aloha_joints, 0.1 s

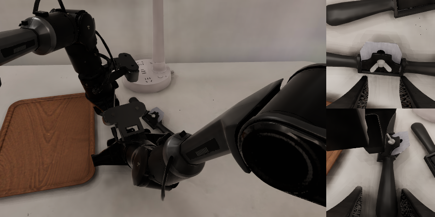R joints 41 131 -72 47 -29 -30, 428 59 12, 78 32 -54, 38 -92 0, 41. L joints -20 143 -124 -5 67 48, 500 101 32, 11 -17 -98, -91 -41 -3, 32. Camera -5 -20 468, 77 -1 -64, -1 -100 0
[-0.349, 2.498, -2.164, -0.083, 1.162, 0.839, 0.32, 0.711, 2.282, -1.261, 0.817, -0.512, -0.516, 0.41]

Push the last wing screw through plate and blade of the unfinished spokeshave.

[-0.315, 2.390, -2.082, -0.092, 1.161, 0.875, 0.47, 0.707, 2.195, -1.247, 0.934, -0.477, -0.627, 0.43]
